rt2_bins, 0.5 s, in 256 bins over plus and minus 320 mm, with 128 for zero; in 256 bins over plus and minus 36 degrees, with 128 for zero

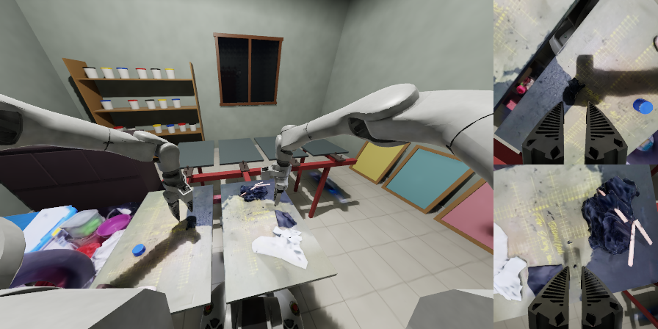R 437 -132 38, 0 2 -100, 100 -6 0, 28. L 335 328 54, 3 4 -100, -79 62 0, 56. Base. Camera -119 26 591, 87 0 -50, 0 -100 0

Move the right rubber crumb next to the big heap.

0 128 128 121 126 125 128 196 128 128 128 128 128 128 132 128 128 128
